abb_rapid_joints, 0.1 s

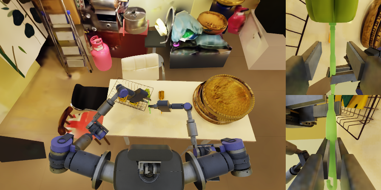R joints 114 -91 -79 -75 65 80 9, 492 -23 159, 14 94 -32, 2 -33 -95, 7. L joints 43 91 -61 -74 -50 79 -57, 545 -7 164, 5 -69 -72, 10 -71 69, 36. Camera -126 22 1391, 51 1 -86, 1 -100 0
T_ROB_R: MoveAbsJ [114.3,-90.9,-78.5,-75.4,65.4,80.3,9.0], vmax, fine, tool0;
T_ROB_R: g_MoveTo 6.5;
T_ROB_L: MoveAbsJ [42.9,90.7,-61.5,-74.0,-50.3,78.6,-57.2], vmax, fine, tool0;
T_ROB_L: g_MoveTo 35.9;

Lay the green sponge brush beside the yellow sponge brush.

T_ROB_R: MoveAbsJ [114.6,-88.9,-78.9,-76.0,63.3,81.7,10.4], vmax, fine, tool0;
T_ROB_R: g_MoveTo 0.0;
T_ROB_L: MoveAbsJ [42.7,89.2,-62.4,-76.9,-50.8,81.0,-58.5], vmax, fine, tool0;
T_ROB_L: g_MoveTo 35.7;
